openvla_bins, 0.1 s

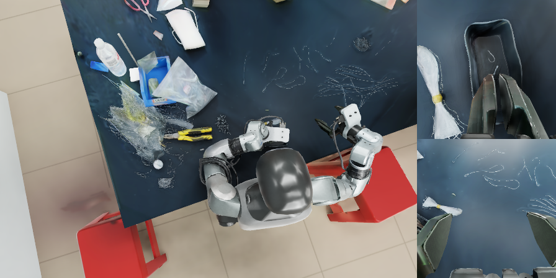R 417 -85 897, -44 -57 70, 86 -50 13, 82. L 251 4 1025, 51 23 83, -14 97 -18, 6. Camera 1041, 1 -17 -99

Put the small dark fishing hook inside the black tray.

128 128 128 128 128 128 255 128 128 130 128 128 128 0
